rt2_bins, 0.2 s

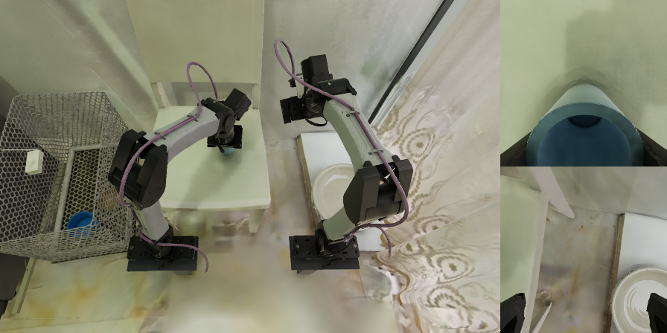R 370 -168 546, 48 11 -87, 22 -98 0, 83. L 323 59 442, 29 1 -96, -5 -100 -2, 54. Camera -172 -3 1232, 46 -2 -89, -1 -100 2

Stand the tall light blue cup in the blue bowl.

0 128 128 128 128 128 128 16 128 130 143 128 128 129 217
